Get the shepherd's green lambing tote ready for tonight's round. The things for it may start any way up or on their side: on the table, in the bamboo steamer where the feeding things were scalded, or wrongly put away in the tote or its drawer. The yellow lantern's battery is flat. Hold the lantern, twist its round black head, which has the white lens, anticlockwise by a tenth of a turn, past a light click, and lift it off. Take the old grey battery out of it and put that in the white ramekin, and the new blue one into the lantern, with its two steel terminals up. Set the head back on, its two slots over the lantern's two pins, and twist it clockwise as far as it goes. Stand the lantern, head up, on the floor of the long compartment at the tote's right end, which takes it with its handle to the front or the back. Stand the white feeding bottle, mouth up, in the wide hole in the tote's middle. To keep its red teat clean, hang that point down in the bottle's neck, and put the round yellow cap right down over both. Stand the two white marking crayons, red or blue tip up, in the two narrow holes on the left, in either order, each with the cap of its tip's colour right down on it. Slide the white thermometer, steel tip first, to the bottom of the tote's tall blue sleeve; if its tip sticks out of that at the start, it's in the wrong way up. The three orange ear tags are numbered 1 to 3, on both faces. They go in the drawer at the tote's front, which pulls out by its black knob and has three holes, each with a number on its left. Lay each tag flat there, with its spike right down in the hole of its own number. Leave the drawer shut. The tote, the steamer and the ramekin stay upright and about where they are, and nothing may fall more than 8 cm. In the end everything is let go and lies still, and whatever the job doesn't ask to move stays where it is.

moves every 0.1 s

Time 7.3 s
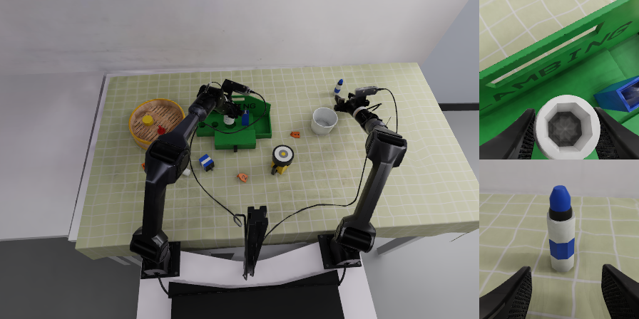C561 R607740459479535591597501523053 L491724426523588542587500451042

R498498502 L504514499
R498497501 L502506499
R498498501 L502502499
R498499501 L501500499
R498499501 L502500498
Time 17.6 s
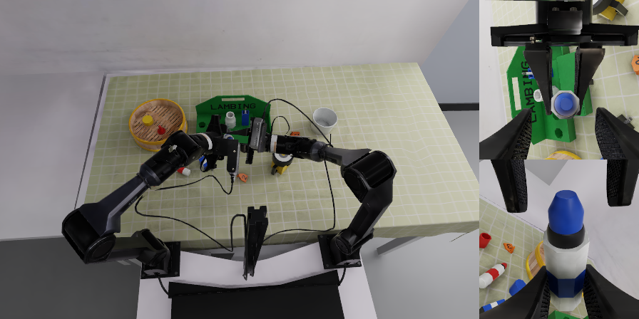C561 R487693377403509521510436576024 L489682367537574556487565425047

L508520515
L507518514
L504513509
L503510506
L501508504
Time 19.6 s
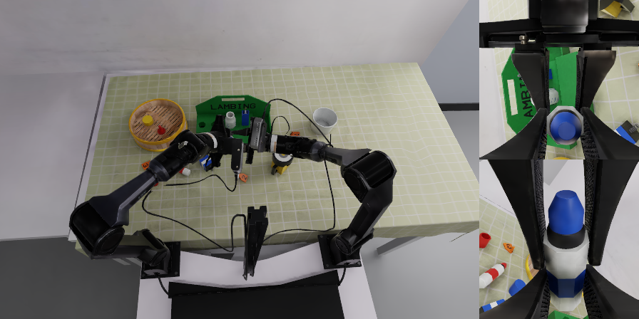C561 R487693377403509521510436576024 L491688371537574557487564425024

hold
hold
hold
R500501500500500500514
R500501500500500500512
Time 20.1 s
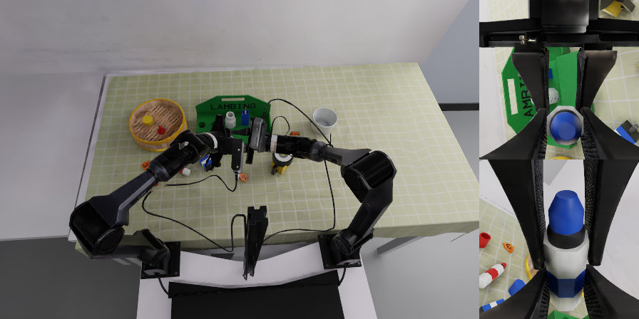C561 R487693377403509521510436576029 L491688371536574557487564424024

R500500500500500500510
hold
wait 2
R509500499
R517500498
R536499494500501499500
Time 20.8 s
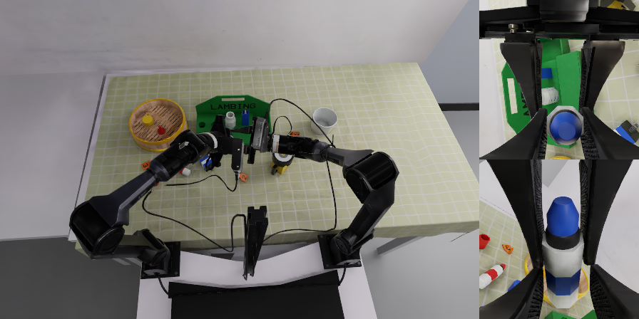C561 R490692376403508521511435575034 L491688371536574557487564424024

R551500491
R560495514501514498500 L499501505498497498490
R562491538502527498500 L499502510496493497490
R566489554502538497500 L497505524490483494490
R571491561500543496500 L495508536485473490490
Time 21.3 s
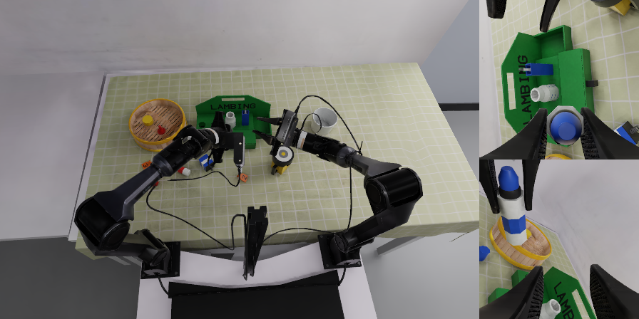C561 R513686387412507548531432567034 L491689376533576556496561421024

R579495555496544496500 L490513547482464487490
R585499548493544497500 L487517552480459485490
R590505535489544498500 L482521553480456485490
R594510524487543499500 L479524553481455484490
R595517508482541502500 L475527551482454484490
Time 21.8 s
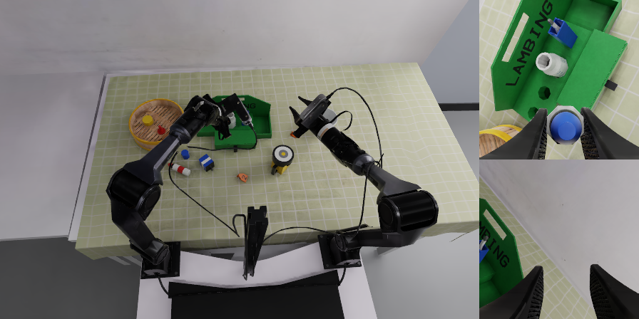C561 R546683403455515588563436544034 L484696399516585551552536423024

R595522497479540504500 L472530550483454485490
R588532479474538509500 L468533547484453485490
R581538465471536512500 L465535545485453486490
R559546447467530519500 L462538540487453486490
R541549435465525525500 L460540537488453487490
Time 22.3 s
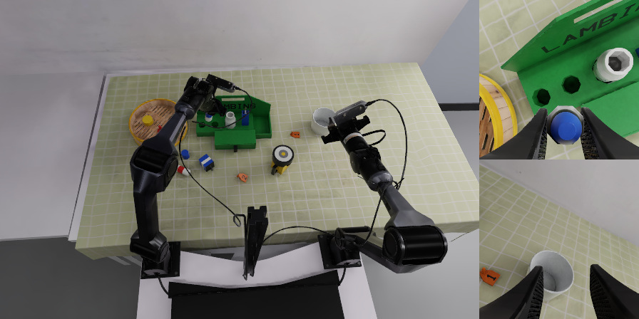C561 R578693393496544589588460524034 L470711419502592539594512467024

R513544435468516528500 L465540529490461489490
R492536439473508529500 L471539522492468491490
R482523456482501523500 L483531511495481494490
R483515469488499517500 L493523504498490497490
R489509484493498509500 L500511501500497498490
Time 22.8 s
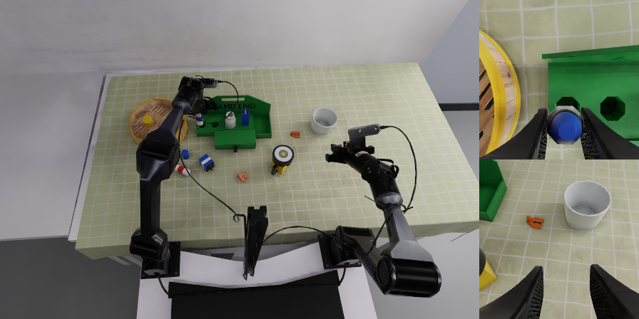C561 R577702373486565574598497521034 L460725425497595530600503500024

R495507491496499504500 L502504501
R499506495497499501500 L502501501
R501506496
R501506497
R500506497
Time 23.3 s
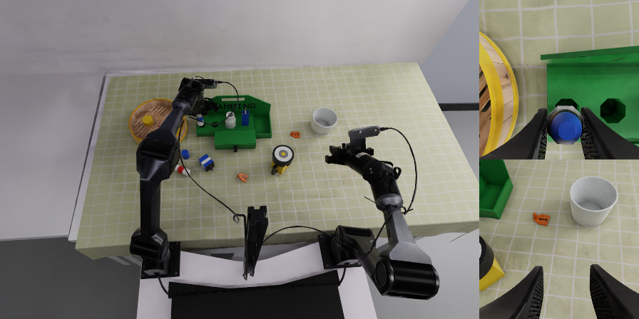C561 R576703372484566573598500522034 L460726426497595531600503500024

R500505497
R500504498
R501503499
L500498500
L500498500
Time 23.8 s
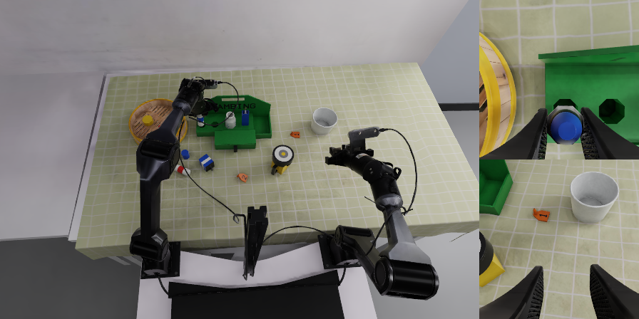C561 R576704372484567572598500522034 L460727426498595531600502500024

L500498500
L500498500
L500498500
L500498500
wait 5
L501502499
L502505498
L502507499
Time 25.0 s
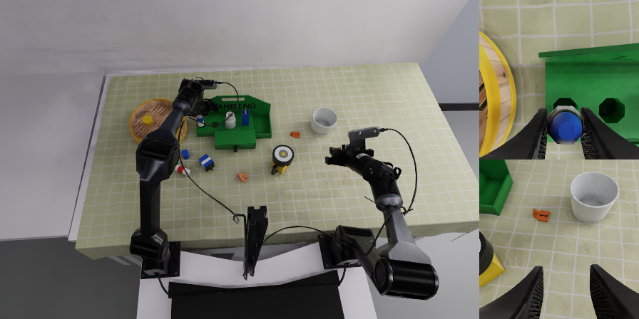C561 R576704372484567572598500522034 L460727425498595531600502501024

L502509499
L502507500
L502508499
L501508499
L501508498
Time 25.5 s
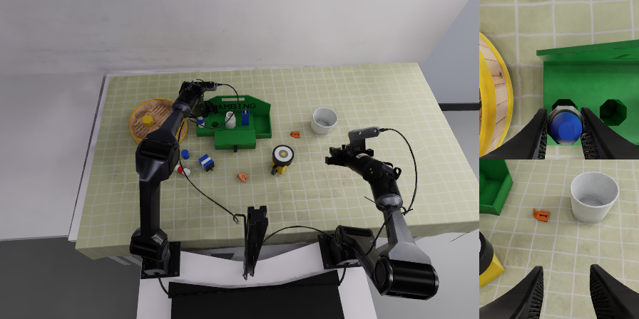C561 R576704372484567572598500522034 L461729425499595532600501501024

L501509499
L500510500
L501508502
L501507503
L501508501504501500490
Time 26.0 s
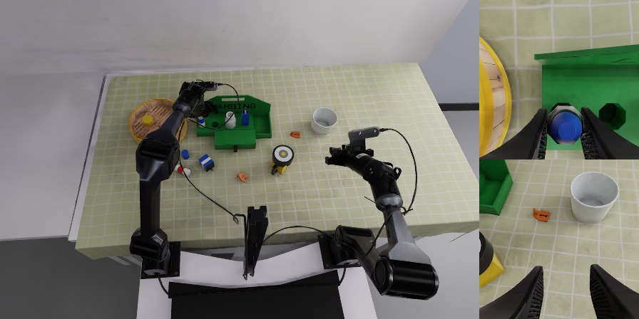C561 R576704372484567572598500522034 L461729426499594533600501501024

L502507496509501500490
L502507495513500499490
L502504495514500500490
L502505497510501500490
L502507499506501501490
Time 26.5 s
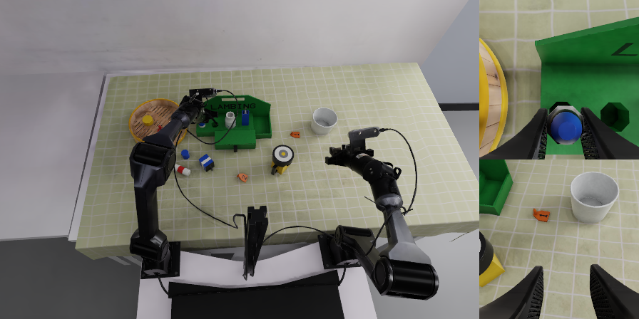C561 R576704372484567572598500522034 L461732424500589546600499502024

L502507500503501501490
L502507500
L502508501502501501490
L502507501
L502505501
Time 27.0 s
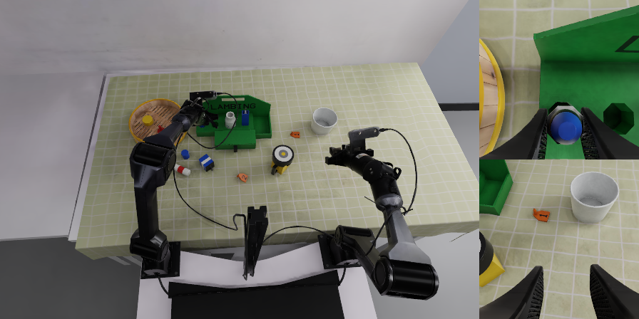C561 R576704372484567572598500522034 L461734424500587549600499503024

L502504501
L502503500
L502503500
L501504500
L501503500
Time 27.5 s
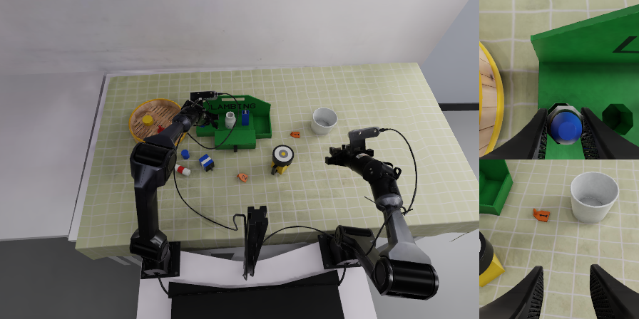C561 R576704372484567572598500522034 L461734424500587549600500502024

L501503500
L500503500
L500502500
hold
hold
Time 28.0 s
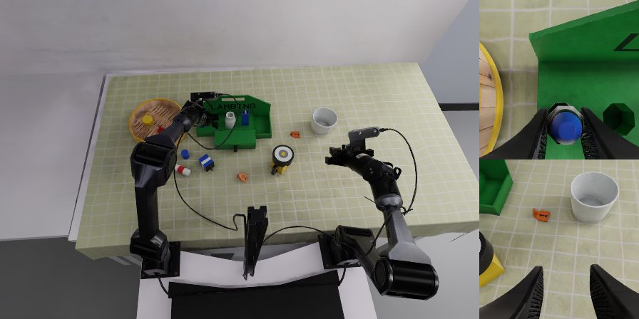C561 R576704372484567572598500522034 L461734424499587549600500501024

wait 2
L500500500501500500532
L500500500501500500532
L500500500501500500527
L499500499500500500508
hold
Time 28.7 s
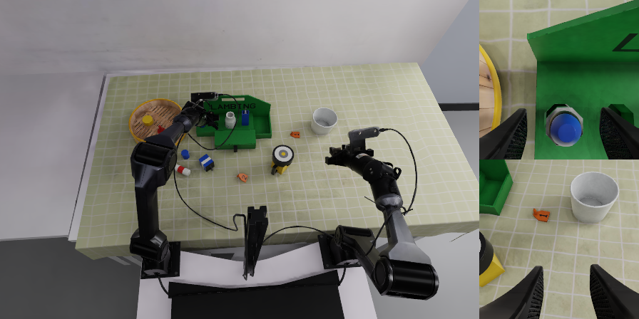C561 R576704372484567572598500522034 L462735424500587550600500501054

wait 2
L500492498
L500486495
L499470489
L499457483
L490474462494489498500
L481496444489479496500
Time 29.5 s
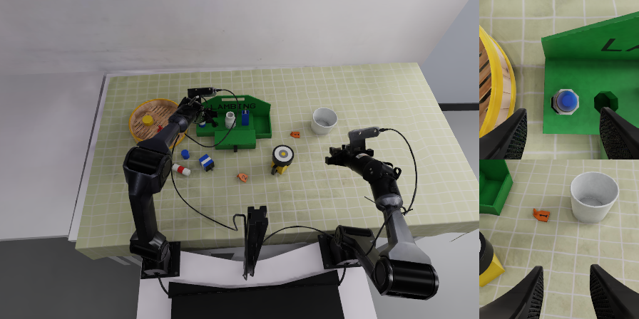C561 R576704372484567572598500522034 L460724418498587549600499506054

L473519433486470495500
L468529431486467496500
L471525441489471498500
L475519451492475500500
L482511466495482500500
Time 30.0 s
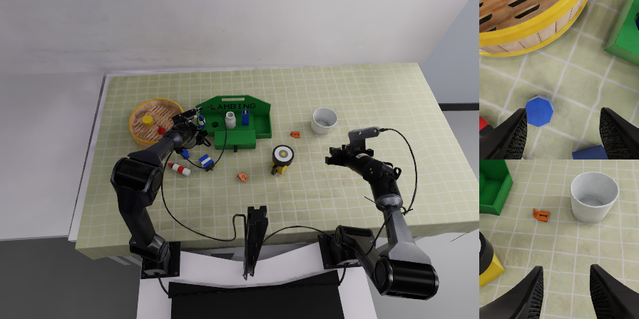C561 R576704372484567572598500522034 L450733393487594532590498544054

L487506476497487501500
L492502487498493501500
L495500493498497501500
L497499496
L497499496
L497499496
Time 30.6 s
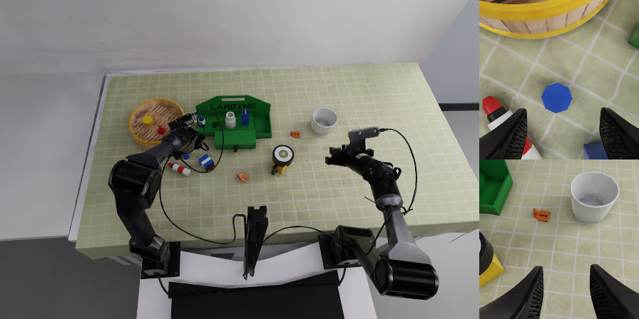C561 R576704372484567572598500522034 L448734390485594530586498550054

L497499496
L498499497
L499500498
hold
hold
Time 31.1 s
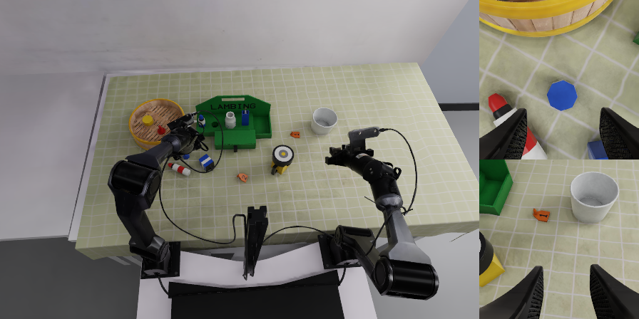C561 R576704372484567572598500522034 L448734389484594529586499551054

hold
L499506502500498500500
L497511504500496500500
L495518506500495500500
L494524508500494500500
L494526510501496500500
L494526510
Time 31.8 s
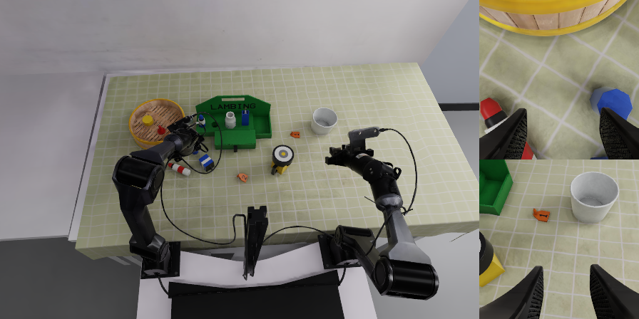C561 R576704372484567572598500522034 L446740390482594527583500556054

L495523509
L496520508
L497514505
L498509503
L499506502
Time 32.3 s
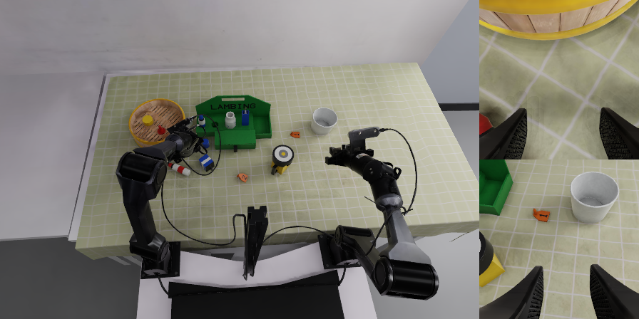C561 R576704372484567572598500522034 L445744392482594528583500556054

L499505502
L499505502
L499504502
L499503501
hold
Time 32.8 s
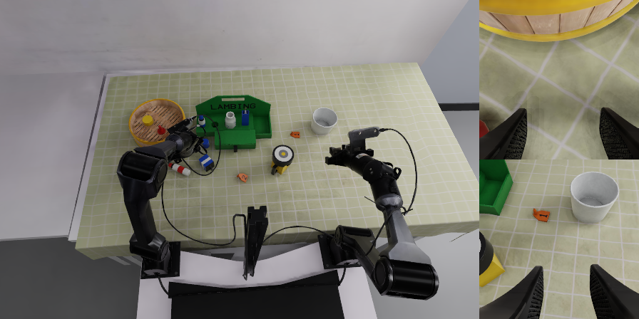C561 R576704372484567572598500522034 L445746392482594528583499556054

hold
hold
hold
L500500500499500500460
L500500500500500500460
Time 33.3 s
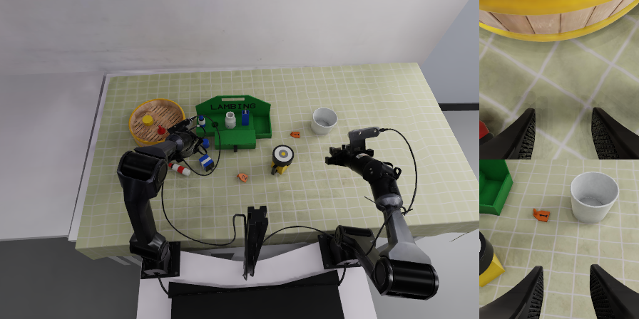C561 R576704372484567572598500522034 L445746392482594528583500556032

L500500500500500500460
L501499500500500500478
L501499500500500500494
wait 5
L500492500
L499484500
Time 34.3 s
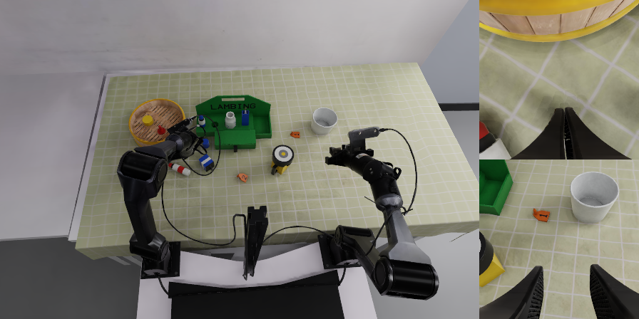C561 R576704372484567572598500522034 L445746392481594528583500556000

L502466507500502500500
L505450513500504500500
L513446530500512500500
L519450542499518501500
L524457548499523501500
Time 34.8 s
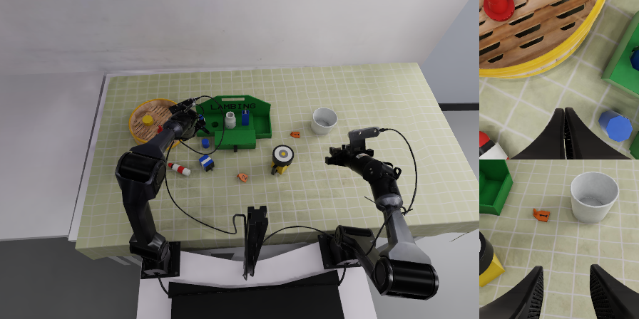C561 R576704372484567572598500522034 L449727404485594531589499545000

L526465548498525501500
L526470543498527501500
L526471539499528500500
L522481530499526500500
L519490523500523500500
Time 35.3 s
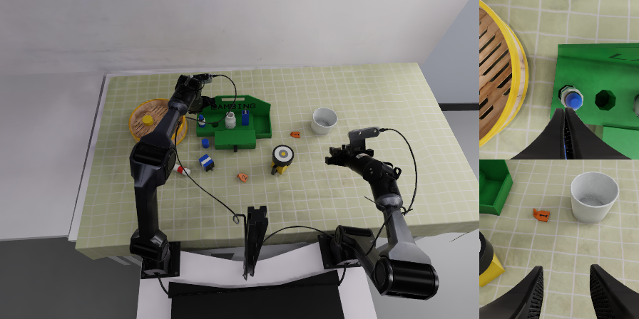C561 R576704372484567572598500522034 L459716421496594535599500513000

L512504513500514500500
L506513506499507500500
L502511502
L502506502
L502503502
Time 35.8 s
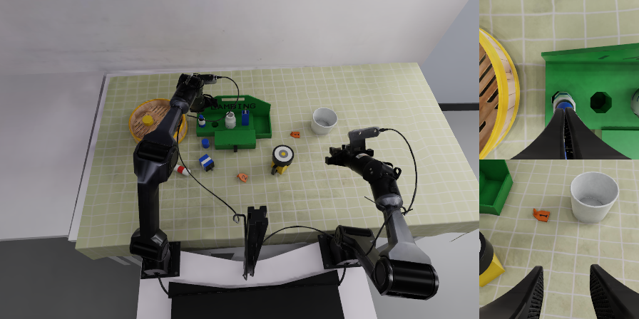C561 R576704372484567572598500522034 L461718424499594533600501502000

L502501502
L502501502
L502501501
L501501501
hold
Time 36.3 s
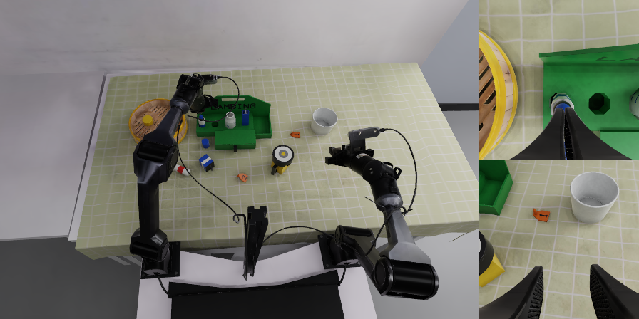C561 R576704372484567572598500522034 L461719424500594534600500501000

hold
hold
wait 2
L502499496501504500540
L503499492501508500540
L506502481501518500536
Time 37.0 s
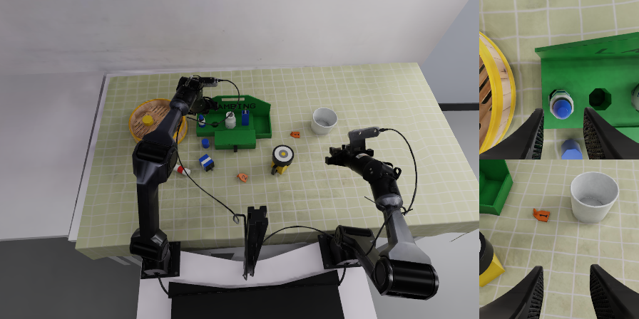C561 R576704372484567572598500522034 L462721422501595533600500496035

L508503472502525499516
L507514464502529499505
L506524460502529500500
L503528462502524500500
L501527466502519501500
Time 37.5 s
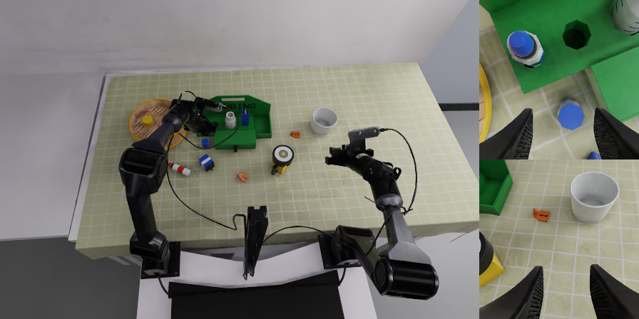C561 R576704372484567572598500522034 L464730406514595529592499460045

L499518477503512500500
L499510485503508500500
L500501494503504500500
L501497499
L501495501
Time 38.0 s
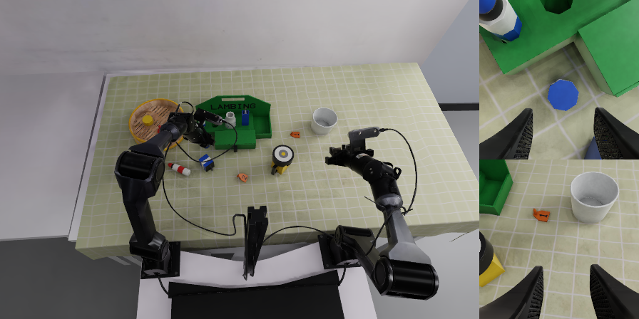C561 R576704372484567572598500522034 L464735400516594529588500452045

L501495501
L500495500
L500495500
L500496500
L500498500
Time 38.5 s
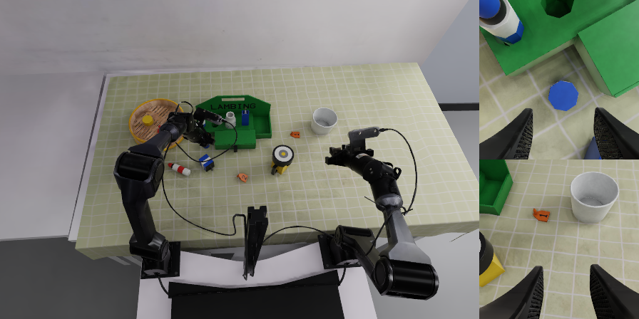C561 R576704372484567572598500522034 L464734401516594530588500452045

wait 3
L501505502500502500500
L502510504500505500500
L504518507500507500500
L505526508499509500500
L505528509499506500500
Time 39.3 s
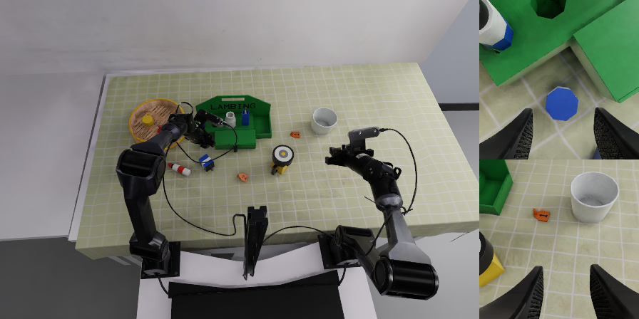C561 R576704372484567572598500522034 L465739402519594529583500445045

L506525509499504500500
L506519508
L505515507
L503510505
L503506504
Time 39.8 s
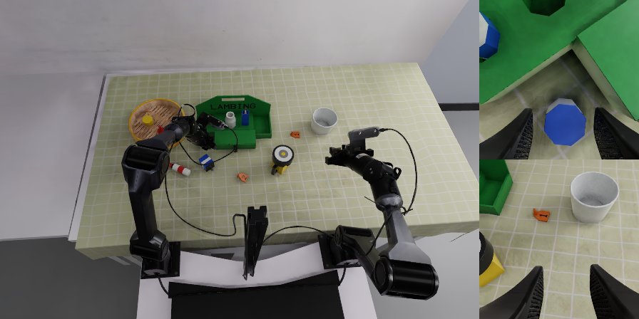C561 R576704372484567572598500522034 L465745404519594528583500444045

L502504503
L502503503
L502504502
L502504502
L502503501
L501502501
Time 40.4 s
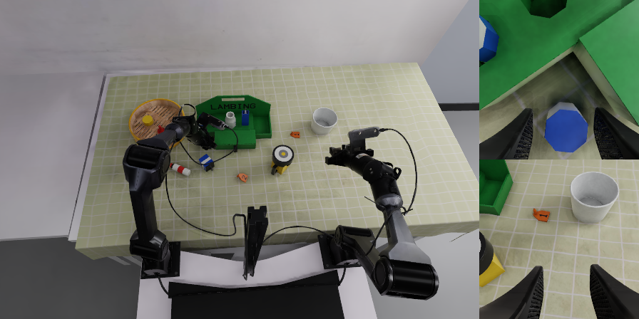C561 R576704372484567572598500522034 L466746404519594528583500444045

L501501500
hold
hold
hold
L501500500500500500460
L501500500500500500460
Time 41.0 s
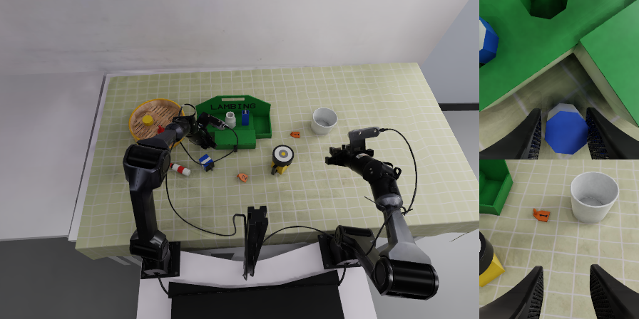C561 R576704372484567572598500522034 L466746404519594528583500444030

L501500500500500500468
L501500500500500500474
L500500500500500500474
L500500500500500500474
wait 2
L500492499
L500483499
L501463504501499499490
L501444508
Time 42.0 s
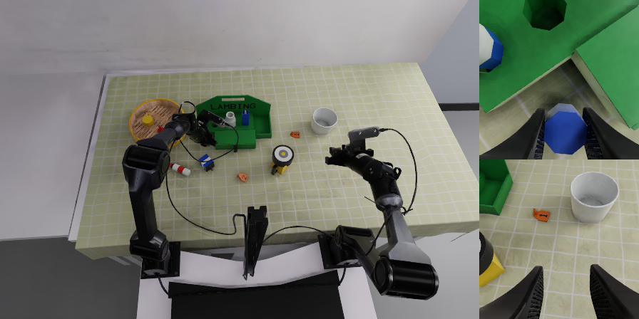C561 R576704372484567572598500522034 L467740406520594528583499444027

L500429520502494499490
L499424529502491499490
L493433532500485499490
L487444531499480500490
L481480525495476501490
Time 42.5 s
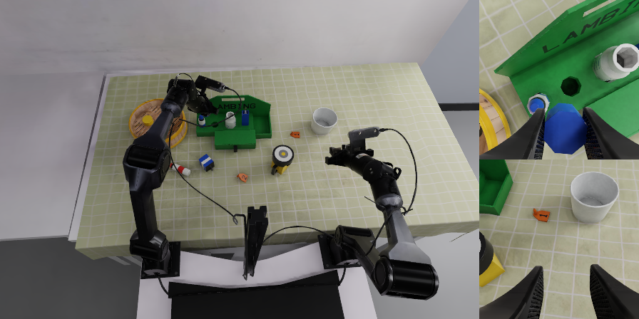C561 R576704372484567572598500522034 L468712420518591536590499457027

L477506520492475502490
L481521511493482502490
L485524504495490502490
L490515500498495502490
L492506500499497502490
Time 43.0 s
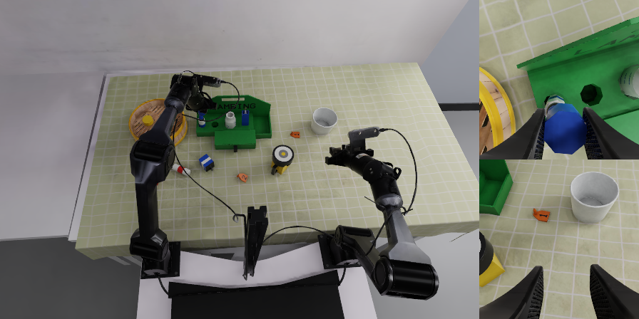C561 R576704372484567572598500522034 L463718424510594532596498474027

L493502501
L493501500
L494500500
L494499500
L495499500
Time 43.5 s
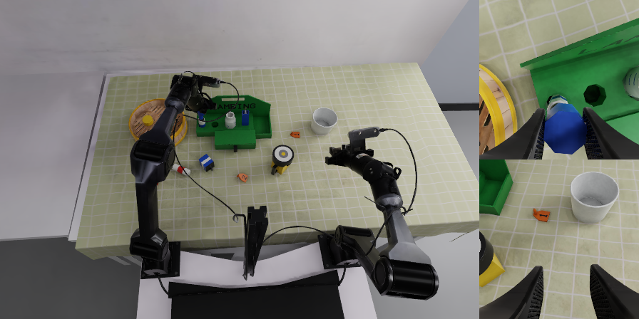C561 R576704372484567572598500522034 L463719424509594532597499475027

L497499500
L498499499
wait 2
L499502499
L498505499
L499506499
